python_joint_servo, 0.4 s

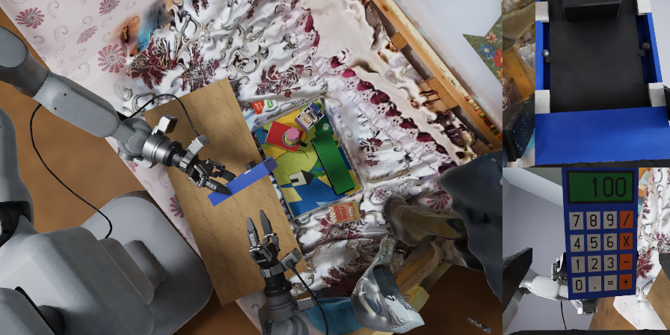R joints 15 7 -83 117 130 -12 -42, 394 -91 413, 37 93 2, 30 -10 -95, 100. L joints 156 32 -76 -116 -141 -17 47, 396 -17 394, 38 -91 14, -36 -1 93, 88. Camera 438 -45 1390, 2 5 -100, 78 -63 -1
right.servo_j([0.268, 0.114, -1.444, 2.034, 2.271, -0.204, -0.726])
right.gripper.move(0.100)
left.servo_j([2.717, 0.560, -1.331, -2.032, -2.458, -0.304, 0.824])
left.gripper.move(0.088)

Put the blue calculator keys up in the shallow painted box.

right.servo_j([0.268, 0.115, -1.444, 2.034, 2.271, -0.204, -0.726])
left.servo_j([2.731, 0.605, -1.323, -2.035, -2.547, -0.317, 0.895])
left.gripper.move(0.048)
